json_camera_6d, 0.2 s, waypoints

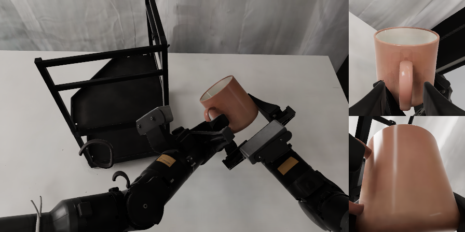R 122 -5 575, -56 -68 48, 77 -64 -1, 82. L 72 16 527, 59 -50 64, 58 -29 -76, 40. Camera 707, 0 -59 -81
{"right": {"position": [0.122, -0.005, 0.575], "rotation": [-0.311, -0.359, -0.880, 0.770, -0.638, -0.012], "gripper": 0.082}, "left": {"position": [0.072, 0.016, 0.527], "rotation": [-0.563, -0.818, -0.121, 0.583, -0.289, -0.759], "gripper": 0.040}}

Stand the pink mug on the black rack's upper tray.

{"right": {"position": [0.125, -0.011, 0.563], "rotation": [-0.289, -0.334, -0.897, 0.784, -0.620, -0.022], "gripper": 0.060}, "left": {"position": [0.075, 0.015, 0.528], "rotation": [-0.553, -0.824, -0.121, 0.579, -0.276, -0.767], "gripper": 0.000}}
